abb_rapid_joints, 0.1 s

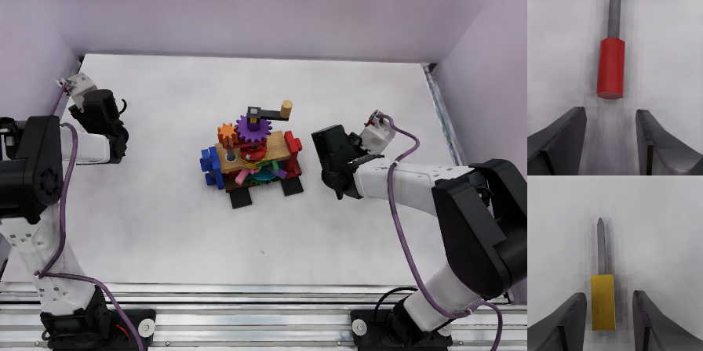R joints 25 103 50 -4 51 50, 381 -253 39, 64 -55 -53, -66 -75 -1, 26. L joints 4 124 62 38 -37 -15, 509 436 34, 68 65 -33, 69 -72 0, 29. Camera -2 3 704, 46 -3 -89, 0 -100 3
T_ROB_R: MoveAbsJ [24.9,102.8,49.9,-3.8,50.7,50.4], vmax, fine, tool0;
T_ROB_R: g_MoveTo 26.2;
T_ROB_L: MoveAbsJ [3.7,123.8,61.5,37.9,-37.0,-15.1], vmax, fine, tool0;
T_ROB_L: g_MoveTo 29.5;

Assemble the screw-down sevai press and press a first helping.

T_ROB_R: MoveAbsJ [23.5,105.7,49.9,-0.1,47.2,47.5], vmax, fine, tool0;
T_ROB_R: g_MoveTo 27.2;
T_ROB_L: g_MoveTo 29.2;
